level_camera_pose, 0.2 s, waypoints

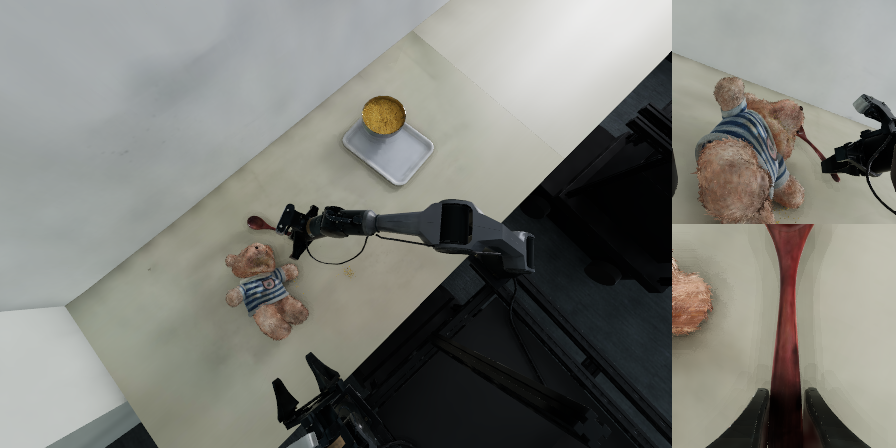R -128 791 141, -55 83 1, 32 20 93, 14. L -88 609 -183, -59 13 79, 69 -42 59, 99. Camera 826, 0 98 21, 100 0 0
R468698285445583501532520593014 L478652204441513579569458559099

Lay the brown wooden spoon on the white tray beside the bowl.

R481691297442581506538520590000
